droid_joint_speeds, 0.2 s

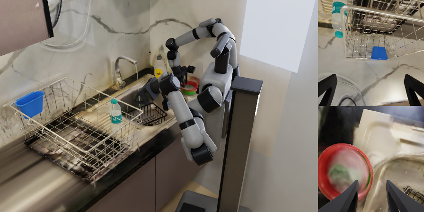R joints -81 62 -93 -81 -22 -76 -65, 265 -331 86, -41 -15 -90, 1 99 -17, 37. L joints 41 76 121 -138 23 -68 -87, 274 252 343, 78 2 -63, -1 100 1, 88. Camera -302 1412 1174, 32 -76 -56, -92 -39 0

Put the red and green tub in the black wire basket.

[-0.01, 0.00, -0.01, -0.01, 0.02, 0.01, -0.01, 0.58, 0.00, 0.00, 0.00, 0.00, 0.00, 0.00, 0.00, 0.02]
